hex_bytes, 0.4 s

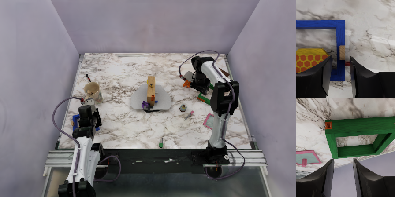R 366 871 552, 23 97 -3, 51 -10 86, 35. L -301 894 364, -17 70 69, 97 0 25, 31. Camera 951, 1 87 50, 100 -1 0

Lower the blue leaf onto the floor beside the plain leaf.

7DC7F98228277E08109088008008008008008009C1
